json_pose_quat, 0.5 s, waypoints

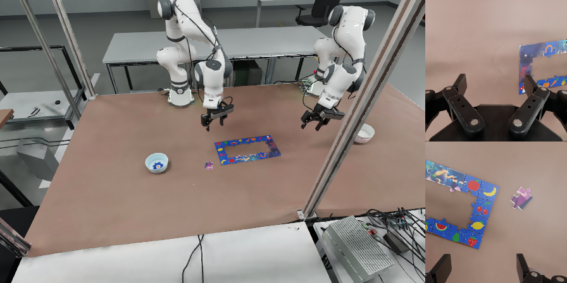R 529 -356 185, 1 1 -100, 42 -91 0, 80. L 587 145 172, 0 -25 -97, 1 -97 25, 84. Camera 1492 -486 987, -73 9 -68, 12 99 0
{"right": {"position": [0.529, -0.356, 0.185], "rotation": [0.004, -0.976, -0.217, -0.007], "gripper": 0.080}, "left": {"position": [0.587, 0.145, 0.172], "rotation": [0.128, 0.992, 0.007, -0.003], "gripper": 0.084}}

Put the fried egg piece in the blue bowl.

{"right": {"position": [0.520, -0.296, 0.208], "rotation": [-0.002, -0.978, -0.209, 0.000], "gripper": 0.085}, "left": {"position": [0.586, 0.145, 0.171], "rotation": [0.128, 0.992, 0.009, -0.002]}}
